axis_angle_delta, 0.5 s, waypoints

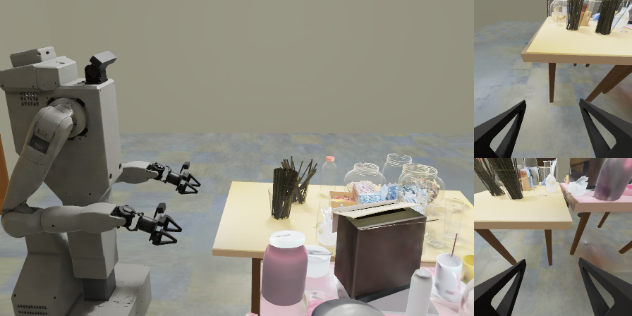R 452 -246 11, 94 1 -34, 1 -100 0, 89. L 446 240 -5, 93 0 -38, 1 -100 2, 89. Base. Camera 819 -1733 881, -8 94 -34, 100 9 0

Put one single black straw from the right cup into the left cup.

base: 2.5 0.0 0.0
